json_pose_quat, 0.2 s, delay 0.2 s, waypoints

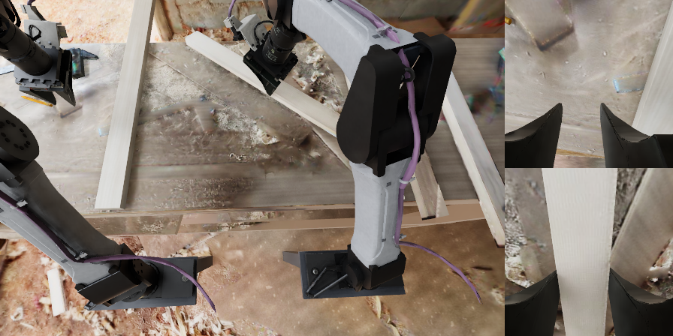R 461 -76 77, 19 22 -96, 78 -62 2, 44. L 415 442 98, 20 16 -97, 2 -99 -16, 38. Camera 59 5 566, 33 -3 -94, -4 -100 2
{"right": {"position": [0.461, -0.076, 0.077], "rotation": [0.056, -0.891, -0.430, -0.136], "gripper": 0.044}, "left": {"position": [0.415, 0.442, 0.098], "rotation": [0.080, -0.992, -0.001, -0.099], "gripper": 0.038}}

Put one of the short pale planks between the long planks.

{"right": {"position": [0.462, -0.031, 0.102], "rotation": [0.076, -0.782, -0.596, -0.165], "gripper": 0.000}, "left": {"position": [0.417, 0.429, 0.084], "rotation": [0.043, -0.993, 0.007, -0.106]}}
